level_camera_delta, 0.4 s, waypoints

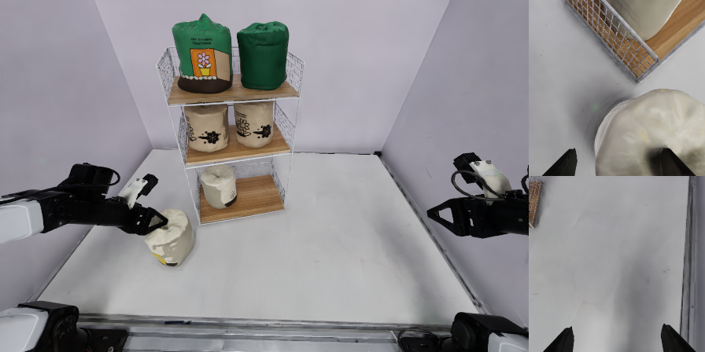R 390 340 285, -14 72 68, 98 0 20, 66. L -296 479 366, 44 76 48, 86 -20 -47, 66. Camera 590, 1 66 76, 100 -2 0

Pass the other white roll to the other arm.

R500500500500500500501 L502508498500499499488
